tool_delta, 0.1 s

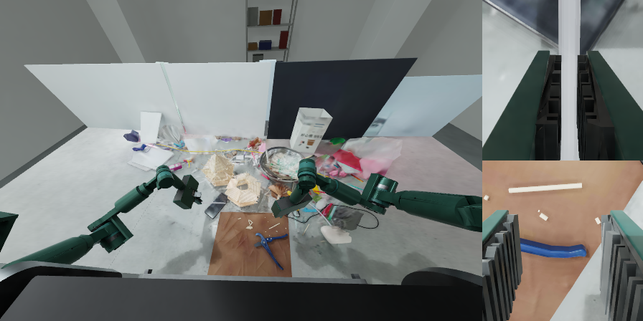R 180 677 253, -6 100 4, 94 4 33, 28. L -272 725 347, 26 97 -2, -6 0 -100, 7. Base. Camera 844, -3 74 67, 100 4 0

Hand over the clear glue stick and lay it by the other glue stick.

R485522514498499531501 L462465506500500499493 B500500500
